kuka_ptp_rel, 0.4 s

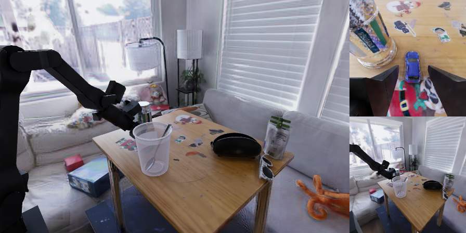R joints 25 110 62 0 20 21, 451 142 41, 71 -6 -70, -8 -100 0, 50. Camera 60 -449 402, 64 66 -39, 71 -70 -1

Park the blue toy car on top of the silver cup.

PTP_REL {A1 -1.00, A2 3.78, A3 1.02, A4 2.82, A5 -1.11, A6 -0.51}
GRIP(49.6)
